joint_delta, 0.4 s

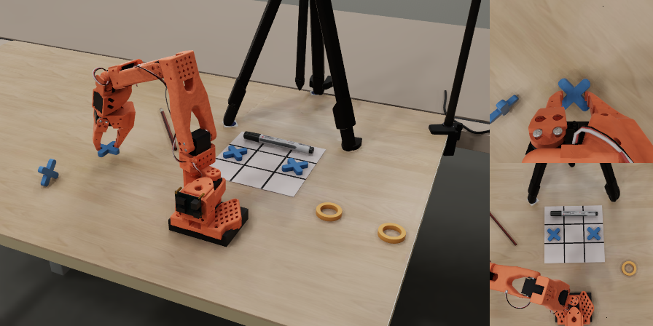R joints -74 17 7 51 62, 68 254 42, 8 28 -96, 69 -71 -15, 24. Camera -677 -368 565, 78 36 -51, 42 -91 0

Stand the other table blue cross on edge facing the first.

R479428617403358488
